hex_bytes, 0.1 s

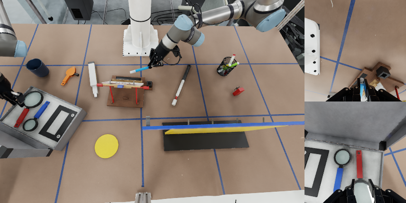R -636 675 280, -5 97 -25, -98 0 22, 40. L 20 706 562, -49 85 -17, 38 4 -92, 15. Camera 804, 4 91 41, 100 -5 0

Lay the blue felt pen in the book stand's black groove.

80080080080080080089B7A68388888037FB97BFFA
